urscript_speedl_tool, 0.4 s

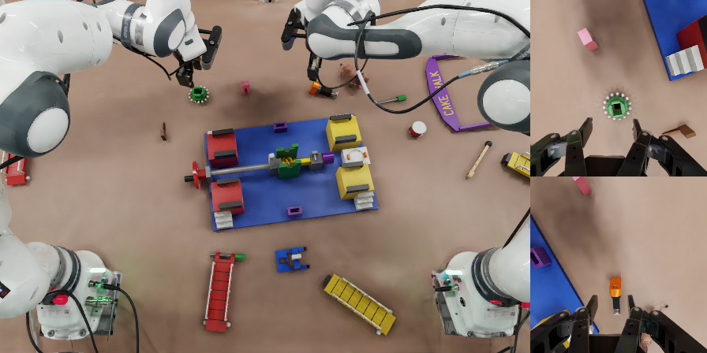R 146 917 687, 5 100 -3, 27 1 96, 46. L -222 919 669, 0 100 0, -25 0 -97, 60. Camera 1027, -1 94 35, 100 1 0

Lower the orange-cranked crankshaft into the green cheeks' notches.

speedl(in_tool([0.000, -0.002, 0.059, -0.01, 0.00, 0.00]), a=5) # right
rq_move(118) # right
speedl(in_tool([0.000, 0.000, -0.001, 0.00, 0.00, 0.00]), a=5) # left
rq_move(76) # left
